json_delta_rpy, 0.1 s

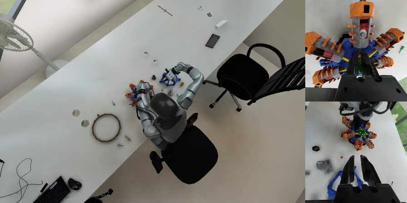R 257 -212 148, 24 74 -63, 93 2 38, 13. L 289 -16 59, 9 24 -97, 39 88 26, 6. Camera -76 196 1235, 23 -20 -95, -68 -74 -1

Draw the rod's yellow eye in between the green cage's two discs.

{"right": {"grip": 0.17}, "left": {"position": {"x": 0.3, "y": 0.3, "z": 0.1}, "rotation": {"roll": 0.0, "pitch": -0.2, "yaw": -0.1}, "grip": 0.00}}
